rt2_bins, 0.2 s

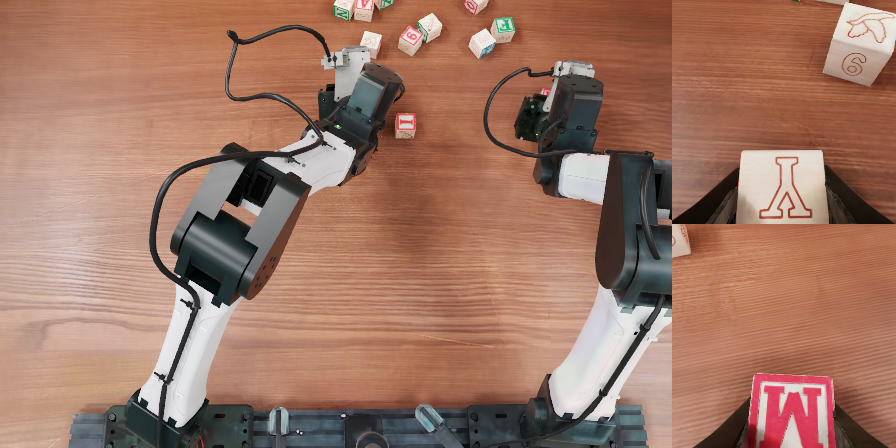R 503 -315 14, 76 -18 -62, -23 -97 0, 29. L 532 11 13, 79 5 -61, 6 -100 -1, 29. Camera 28 30 877, 30 0 -95, 0 -100 0

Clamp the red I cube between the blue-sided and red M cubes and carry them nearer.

0 128 128 130 128 128 129 205 128 128 129 128 128 128 204
